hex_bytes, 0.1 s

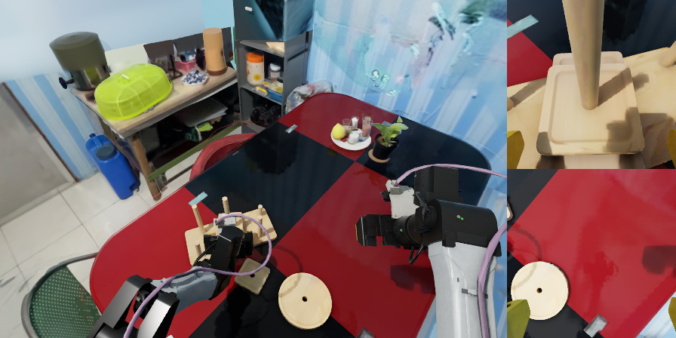R 287 552 315, -1 89 46, 100 2 -3, 94. L -101 770 443, -2 55 84, 100 -2 4, 94. Camera 852, -2 72 69, 100 3 0

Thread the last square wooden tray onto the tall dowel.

8008008008008008000007AA84C77377B80C849000
